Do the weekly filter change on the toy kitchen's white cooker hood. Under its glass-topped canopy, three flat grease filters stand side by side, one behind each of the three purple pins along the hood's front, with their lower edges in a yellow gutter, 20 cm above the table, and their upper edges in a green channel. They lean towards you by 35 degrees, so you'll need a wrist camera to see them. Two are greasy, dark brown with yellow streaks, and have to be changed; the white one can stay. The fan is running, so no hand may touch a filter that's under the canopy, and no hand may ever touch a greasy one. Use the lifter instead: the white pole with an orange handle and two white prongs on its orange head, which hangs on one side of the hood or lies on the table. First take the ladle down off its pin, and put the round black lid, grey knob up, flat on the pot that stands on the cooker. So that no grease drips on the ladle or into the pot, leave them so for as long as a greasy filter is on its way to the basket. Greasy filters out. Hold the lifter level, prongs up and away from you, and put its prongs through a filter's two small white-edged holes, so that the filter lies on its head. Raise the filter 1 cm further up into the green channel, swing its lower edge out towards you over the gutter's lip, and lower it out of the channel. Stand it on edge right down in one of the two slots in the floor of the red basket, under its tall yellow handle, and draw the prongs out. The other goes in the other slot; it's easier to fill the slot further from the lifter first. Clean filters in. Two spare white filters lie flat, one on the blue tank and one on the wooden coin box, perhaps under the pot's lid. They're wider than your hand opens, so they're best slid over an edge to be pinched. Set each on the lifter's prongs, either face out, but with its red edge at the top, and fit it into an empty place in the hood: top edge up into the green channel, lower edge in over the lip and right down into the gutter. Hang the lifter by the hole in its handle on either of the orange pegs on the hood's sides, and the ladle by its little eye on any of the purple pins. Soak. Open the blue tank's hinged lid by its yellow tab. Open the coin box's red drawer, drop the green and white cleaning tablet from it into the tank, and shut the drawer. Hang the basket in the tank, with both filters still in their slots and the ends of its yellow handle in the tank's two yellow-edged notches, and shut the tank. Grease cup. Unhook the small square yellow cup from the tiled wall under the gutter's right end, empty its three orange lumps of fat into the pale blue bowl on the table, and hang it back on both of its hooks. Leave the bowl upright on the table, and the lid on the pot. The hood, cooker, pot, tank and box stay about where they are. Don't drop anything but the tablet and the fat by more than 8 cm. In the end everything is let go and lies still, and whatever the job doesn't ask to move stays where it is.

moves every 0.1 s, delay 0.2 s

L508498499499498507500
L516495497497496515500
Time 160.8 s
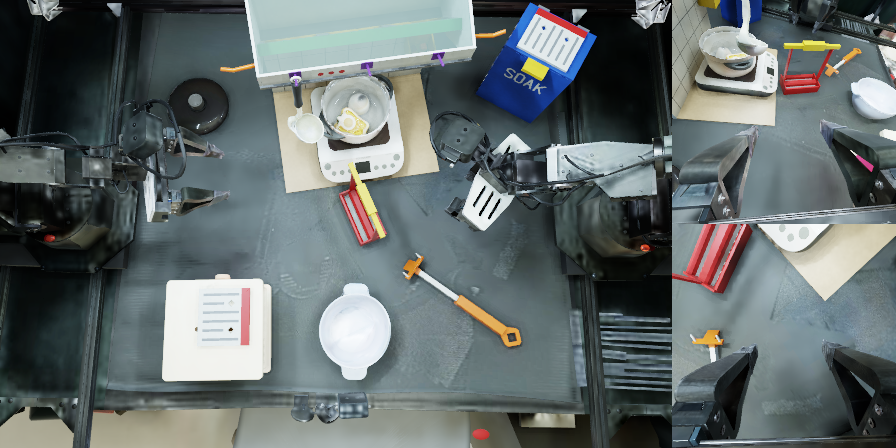C579 R551697303466593511556511582064 L460679306588547509520480404063

L523489496498492519493
L524487495501490520493
L524481503507485516491
L525476509511480511495
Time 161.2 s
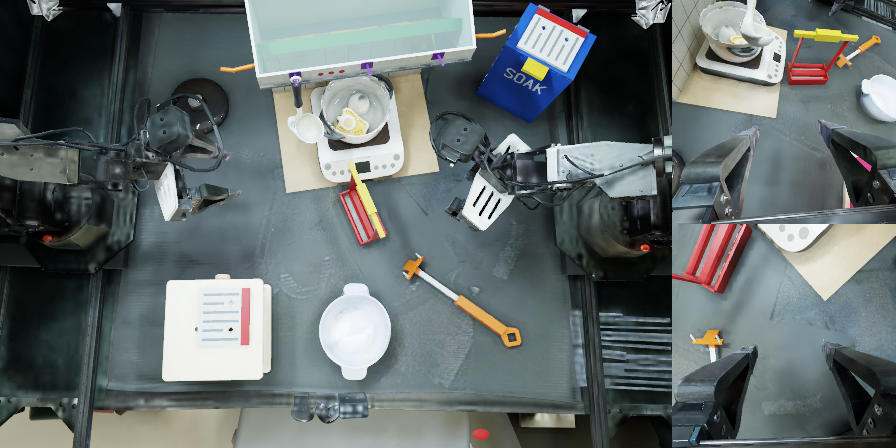C579 R551697303466594511556511582064 L465679306574566515535482408057

L525472511514477506493
L523471509516477504495
L521469506518476500493
L519468503519475496495
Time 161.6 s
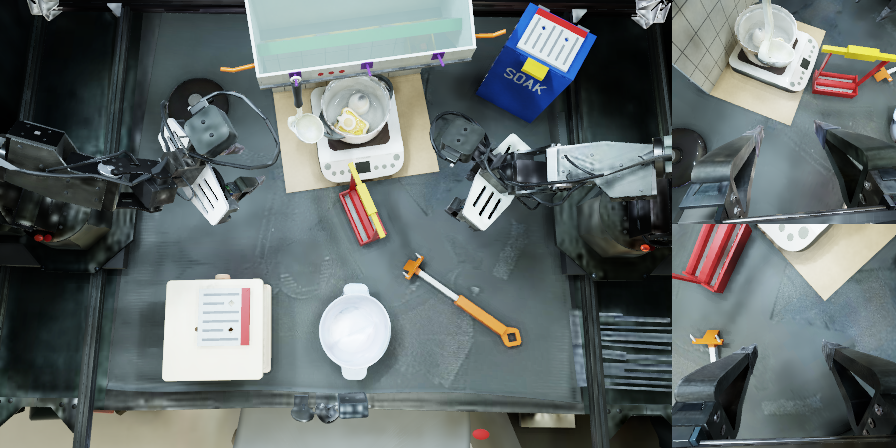C579 R551697303466594511556511582064 L473674311556571543561500421048

L516467500521475492500
L514467499522476489500
L511467497522478486500
L509466495522479484500
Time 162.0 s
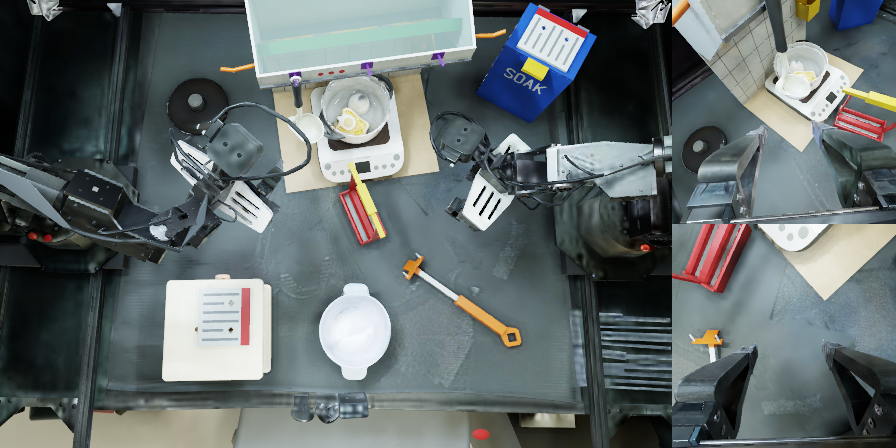C579 R551697303466594511556511582064 L478666312540554574583512446044

L507467491523481482500
L506468489523483481500
L505472497519486483500
L504476507515489485500
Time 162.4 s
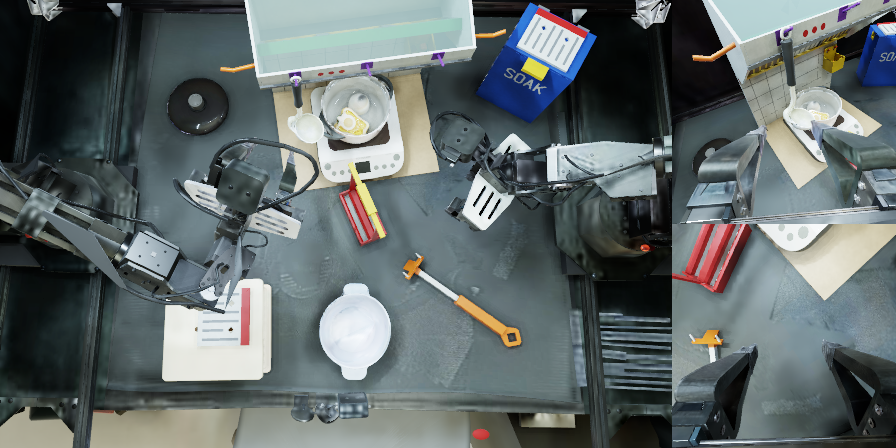C579 R551697303466594511556511582064 L481658311527524593595507471044

L502484517508494491500
L501489525504497495500
L500491518501499497500
L498491509
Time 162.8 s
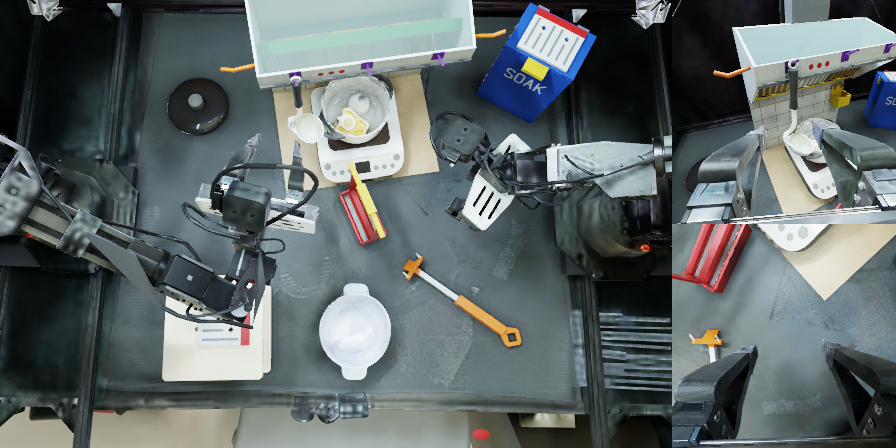C579 R551697303466594511556511582064 L483654315520510597598501479044

L499491500
L500493496
L500493497
L499492497
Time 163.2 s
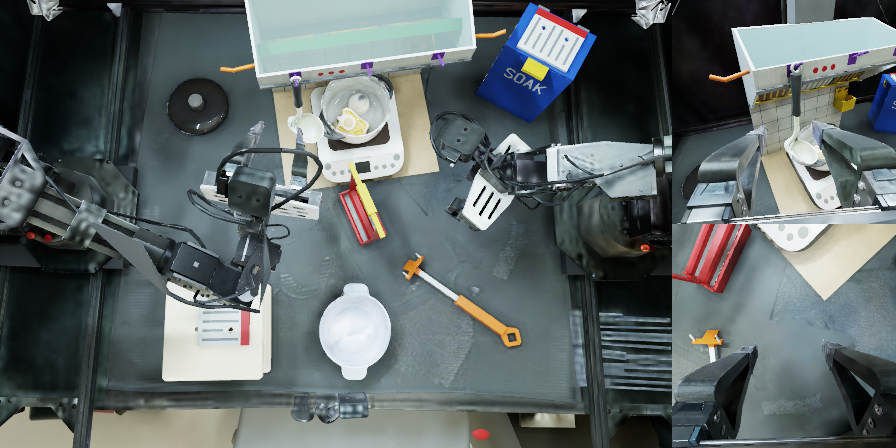C579 R551697303466594511556511582064 L483655317520509598598501480044

L499491497
L499492497
L499491497
L499491497
L499491497
L499491497
L499490498
L499490497
L499490497
L499490497
L499491497
L499492497
L499492499
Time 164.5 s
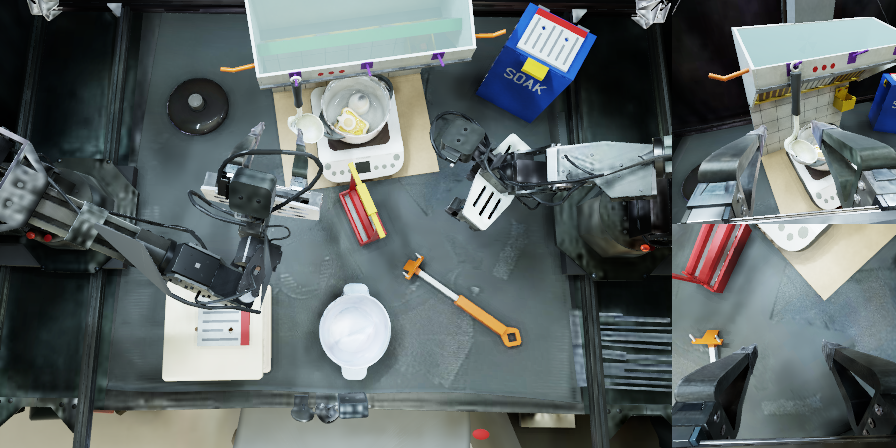C579 R551697303466594511556511582064 L483655317520509598598501480044

L499493500
L499493500
L499493500
L499493500
L499493500
L499493500
L499493500
L499494500
L499493500
L499493499
L503491509
L507489518498500497500
L510491525498499497500
L511493527498499498500
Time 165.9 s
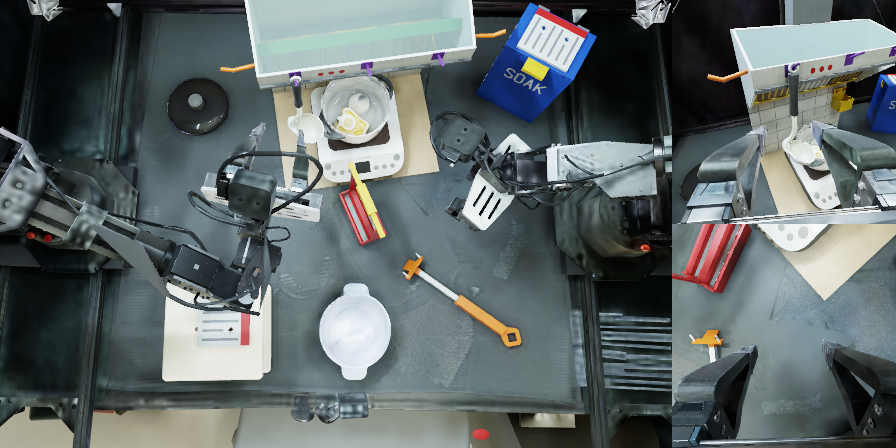C579 R551697303466594511556511582064 L485654318521510597598500479044

L509495523
L506497520
L502497518
L500498518
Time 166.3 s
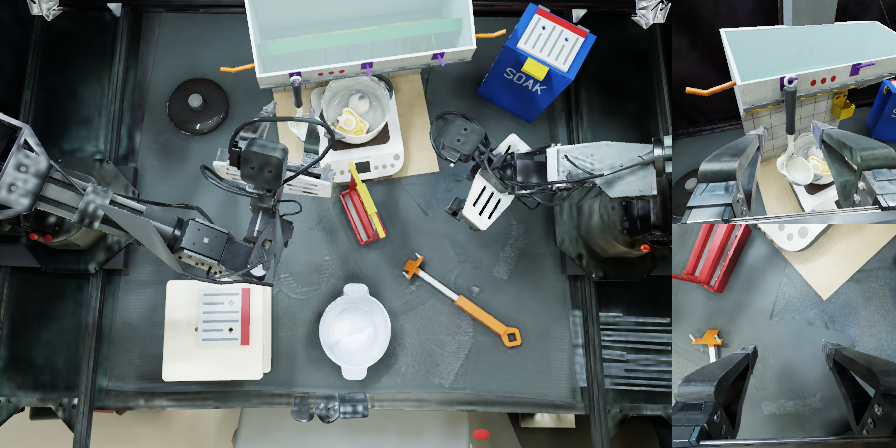C579 R551697303466594511556511582064 L488654326521511597598498480044

L498498513501500500460
L497497508501499500460
L497496504501499500471
L497496503500499500490
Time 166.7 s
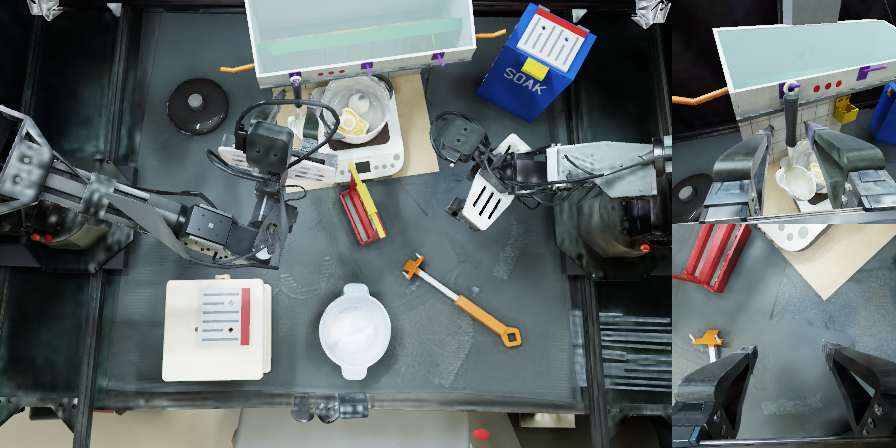C579 R551697303466594511556511582064 L489655329521511597598498479010

L497496503500500499493
L497495503500500499493
L497496504501499500493
L498492499498498499493
L499488494495498498493
L500488491493498497493
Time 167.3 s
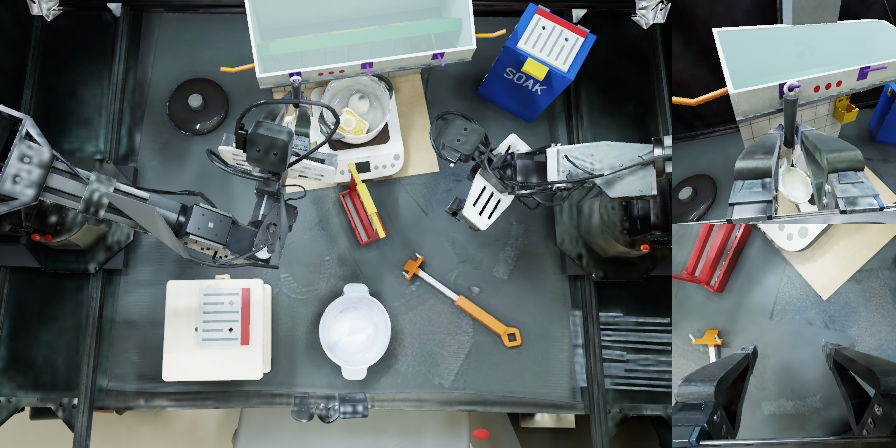C579 R551697303466594511556511582064 L489655329520512597598498480008

L501488489492499497493
L500488490492500497493
L500488490492501497493
L500487489493501498493
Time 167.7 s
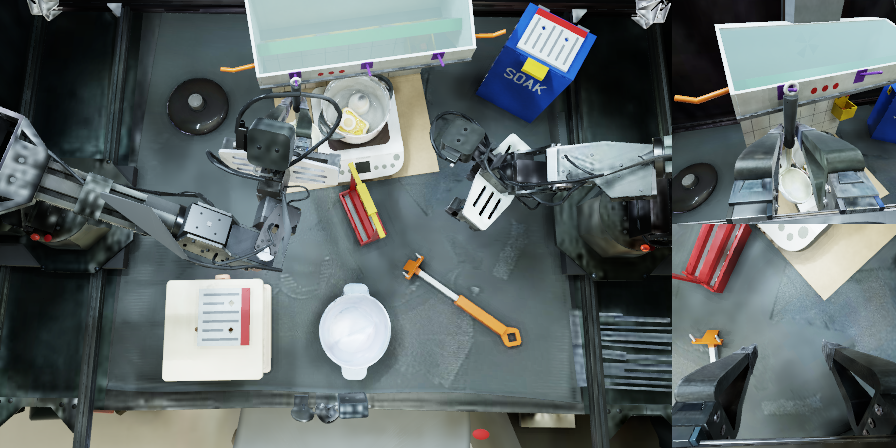C579 R551697303466594511556511582064 L489653327518520596598495482008

L500487488493500498493
L501487486495500498493
L501488485496500499493
L502485479
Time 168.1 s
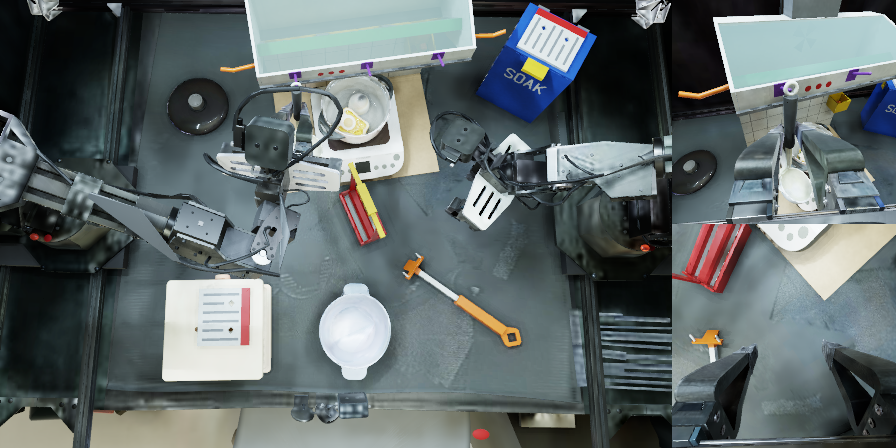C579 R551697303466594511556511582064 L489651323518527595598493483008

L502482473
L490500475493500505493
L477518480488499510493
L465533490482497513493
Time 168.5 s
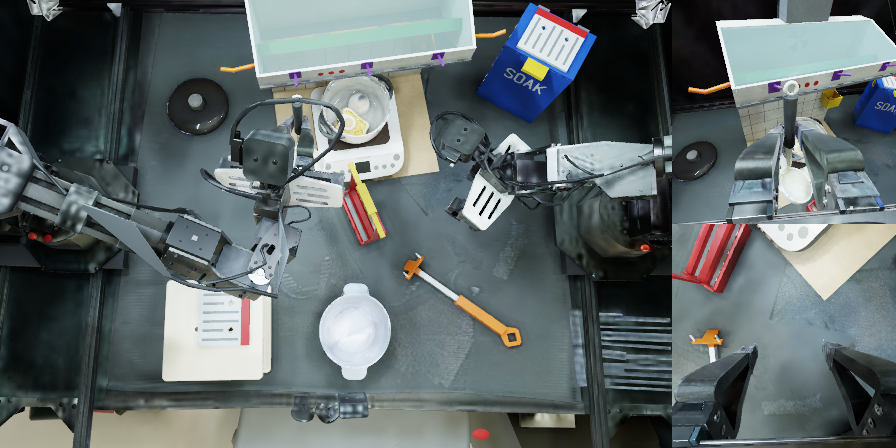C579 R551697303466594511556511582064 L489649315518531593598494483008

L459542497479496515493
L456546499476495516493
L454548500476494516493
L453547499475493515493
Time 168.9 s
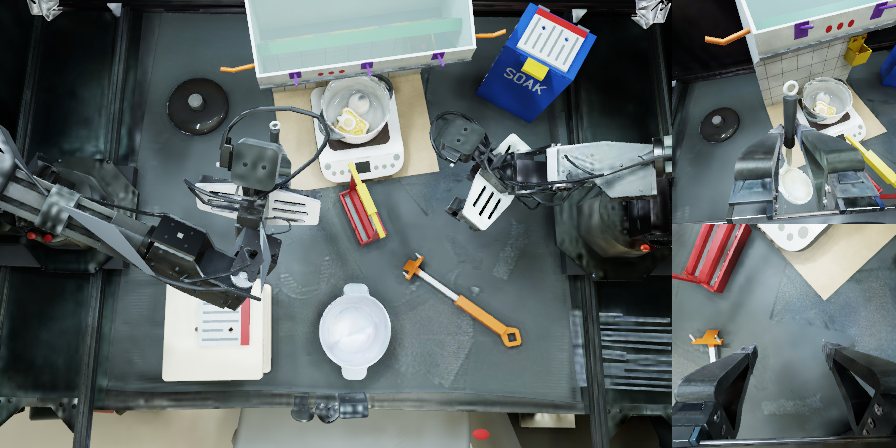C579 R551697303466594511556511582064 L477663311507555583599508487008

L452547498474492514493
L452547498472491513493
L451547498472490513493
L454544499470490511493
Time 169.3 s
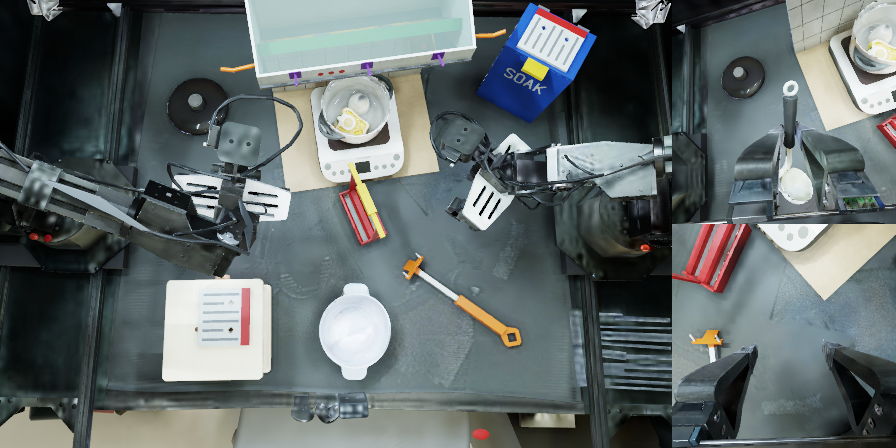C579 R551697303466594511556511582064 L461681310488578562597522491008

L457541500470491509493
L463534503470491504493
L467528504470491499493
L473520507472490493493
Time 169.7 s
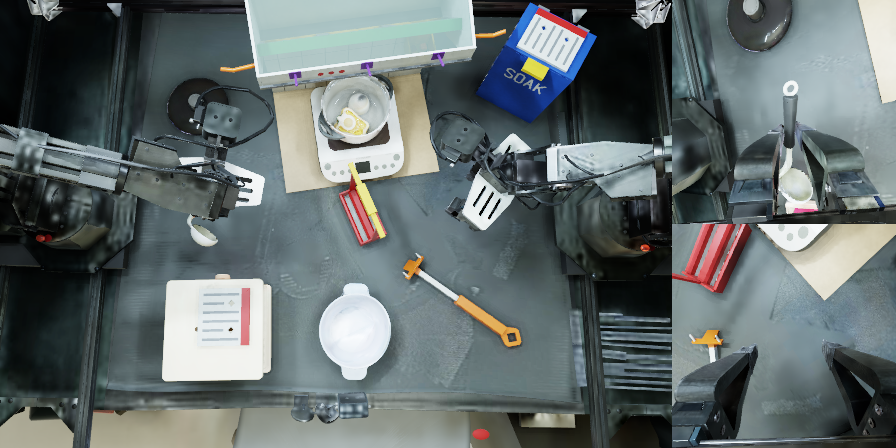C579 R551697303466594511556511582064 L446696310473592529595531491008

L477515510475490489493
L480511512479490485493
L482509512483490482493
L486512510488491484493
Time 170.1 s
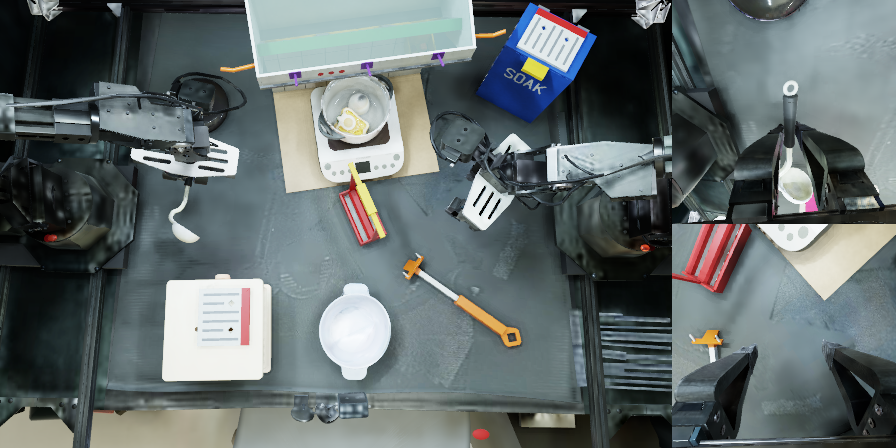C579 R551697303466594511556511582064 L438702313483598496598517492008

L489516508492492487493
L492524503495495493493
L495530499497497498493
L497526498
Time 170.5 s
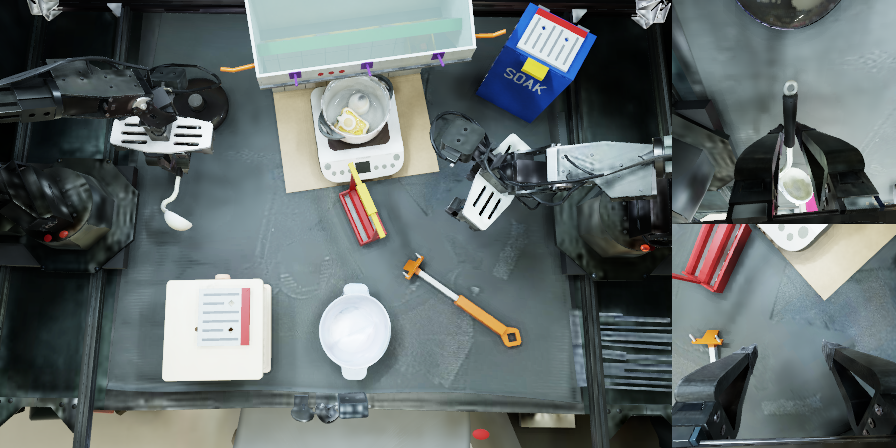C579 R551697303466594511556511582064 L434707317500599484600500499008

L497521497
L497516497
L497515497
L497510498
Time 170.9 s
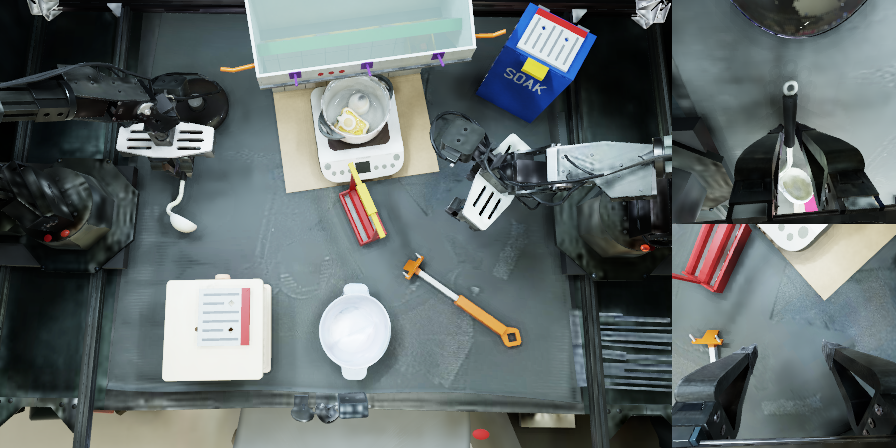C579 R551697303466594511556511582064 L434714317500599483600500501008

L497506498
L499502499
L500501499500500500493
hold
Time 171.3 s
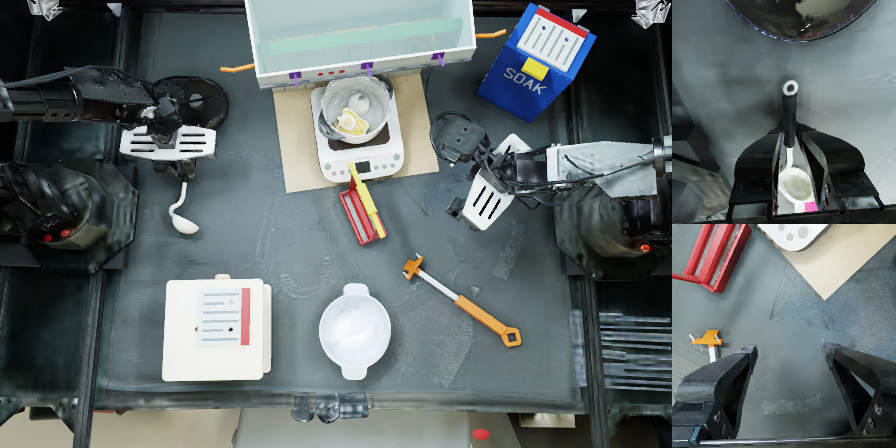C579 R551697303466594511556511582064 L434716317500599483600500500008

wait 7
L498501499
hold
hold
L500500500500500500527
L500500500500500501527
L500500500500500500520
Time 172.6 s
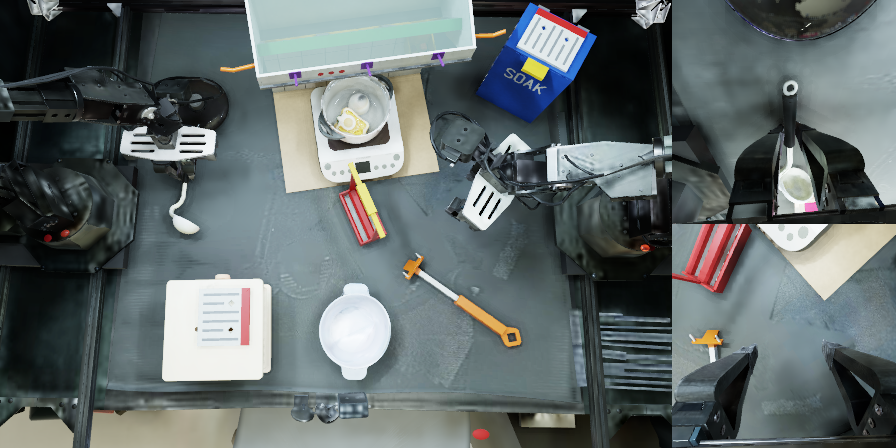C579 R551697303466594511556511582064 L434716317500599483600500500014

hold
hold
hold
hold
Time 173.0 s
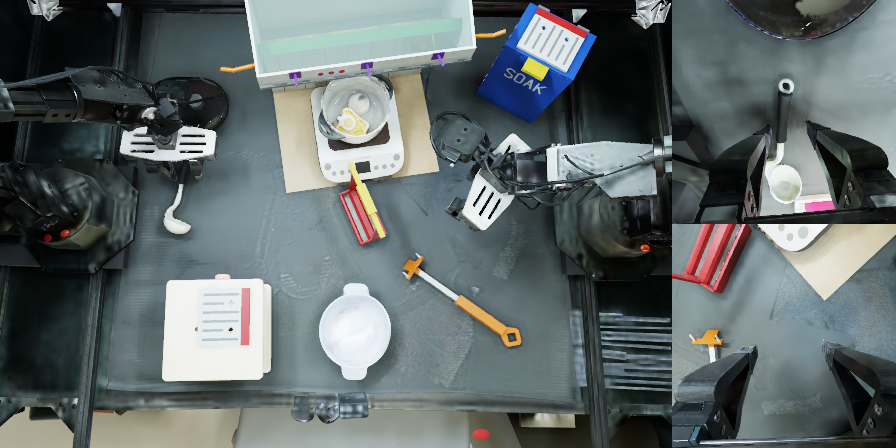C579 R551697303466594511556511582064 L434716317500599483600500500033

L502487501
L504474502501500499500
L504468503502502499500
L504469503502503499500
L503478504503509499500
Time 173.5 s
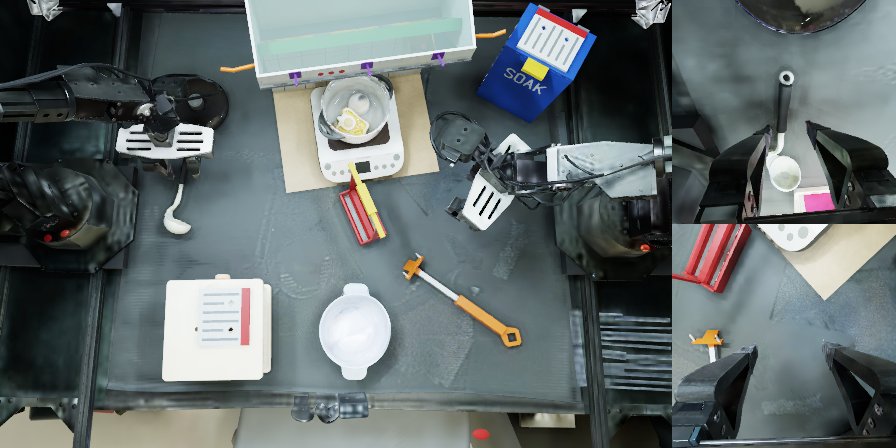C579 R551697303466594511556511582064 L434710317500599483600500500033

L503485506504514500500
L502493509505523502505
L501497512507530503505
L501498513507533504506
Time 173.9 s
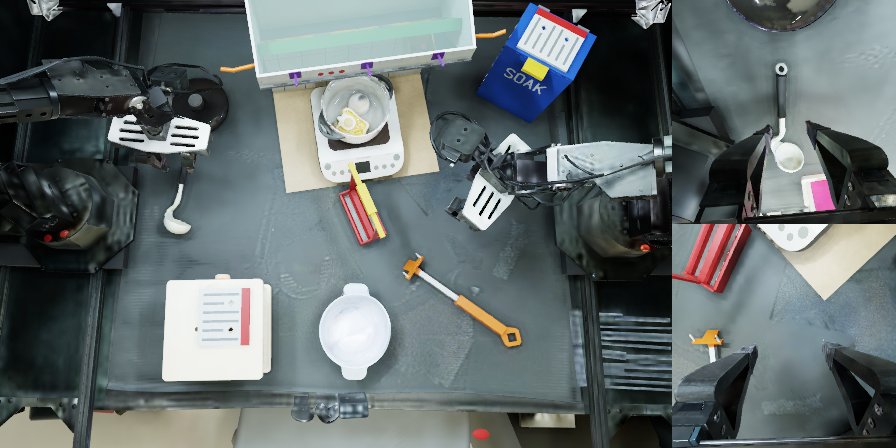C579 R551697303466594511556511582064 L433705318497599487599501484035

L501497514507534505500
L502496514507535505505
L502496514507535506500
L503496515506535507506
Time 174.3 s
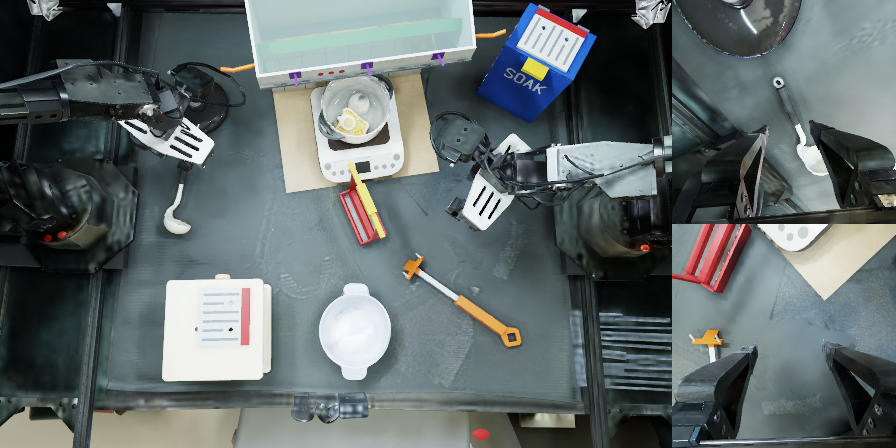C579 R551697303466594511556511582064 L432705321487599497583509445042

L503496515506534508500
L504496515505533509505
L505496515505534509500
L505496515505534510500
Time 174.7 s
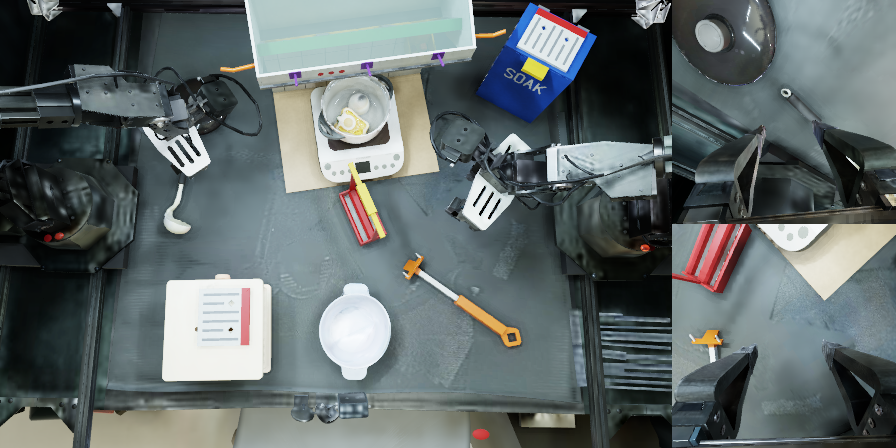C579 R551697303466594511556511582064 L432704325479597510551520416048

L506496515505533511500
L506497514504532513500
L508496514503532513500
L508495515503532514500
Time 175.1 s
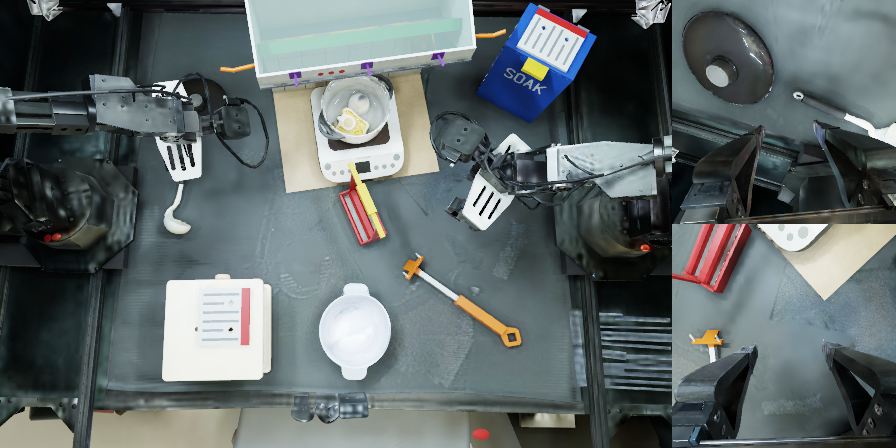C579 R551697303466594511556511582064 L432704330472593524509527404049

L509495515503531515500
L511494515503531516500
L512494514503530516500
L513492514503529517500
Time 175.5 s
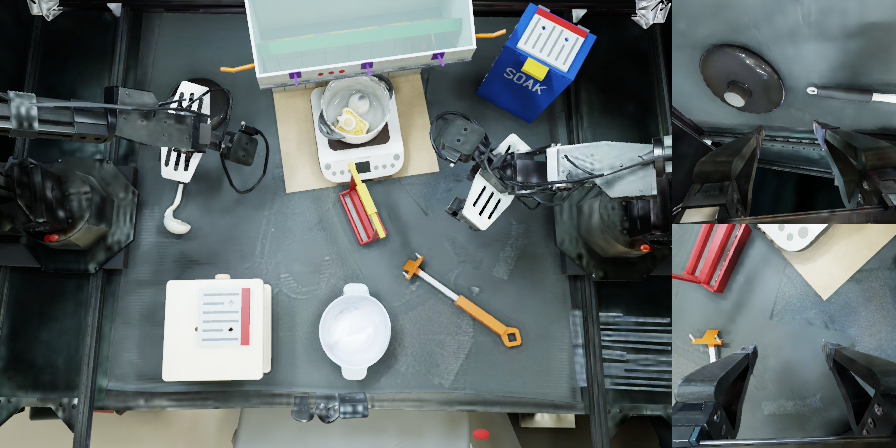C579 R551697303466594511556511582064 L433704334466586537466526409049

L515490514502529518500
L517488514502529519500
L518487514503529519500
L516489514503524517500
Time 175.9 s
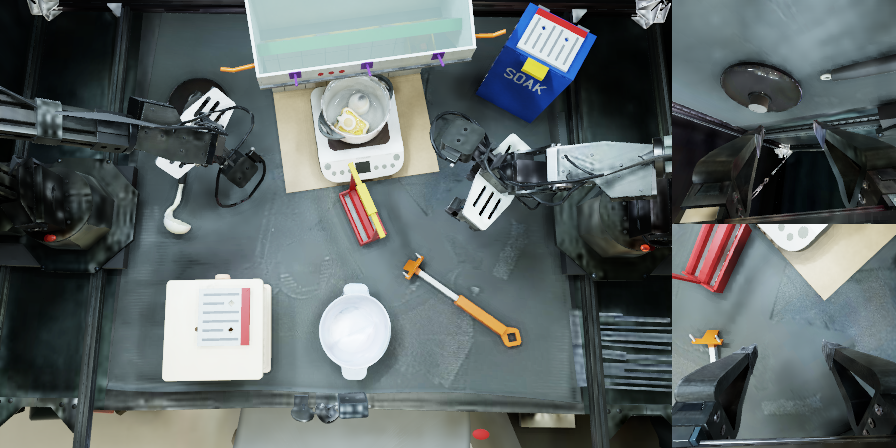C579 R551697303466594511556511582064 L436701338463578551431514429049

L514492514503520515500
L503502517502511509500
L493511519501504504500
L491510515
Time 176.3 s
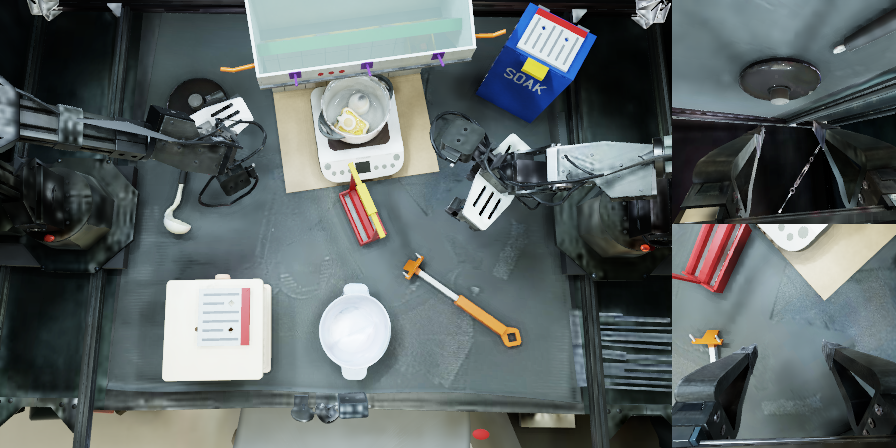C579 R551697303466594511556511582064 L440700343464570562414500449049

L493505509
L500500503
L503498501501500499500
L504498500
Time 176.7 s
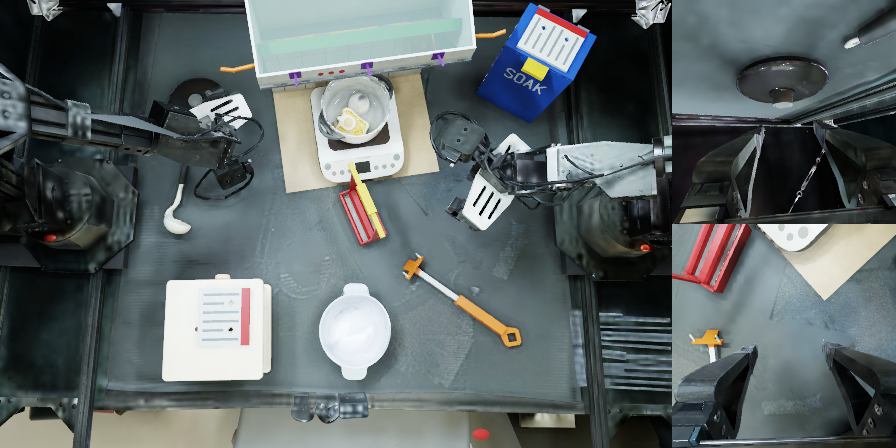C579 R551697303466594511556511582064 L437703346463569562414499450049

L503498501
L503498501
L503498501
L503498501
L503498501
L503497501
L502498501
L500506504
L499513509501500500500
L497516511
L495514512
L494511512
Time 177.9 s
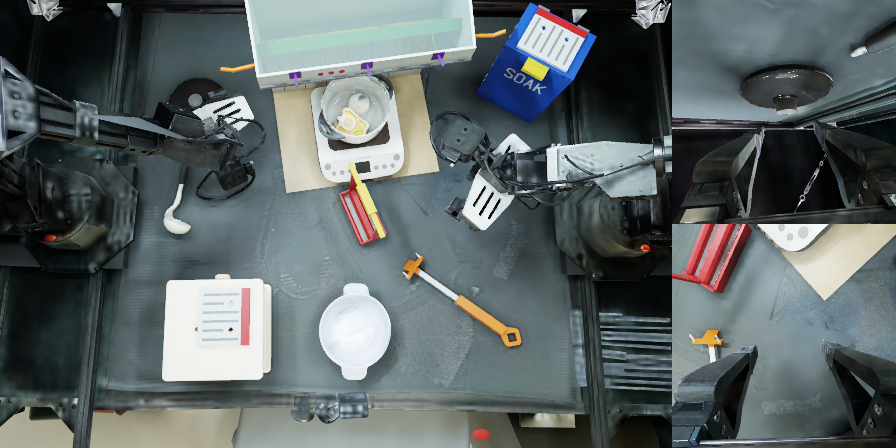C579 R551697303466594511556511582064 L438706348464570562413499451049

L492511512
L493510512
L492510511
L494506507501499500460
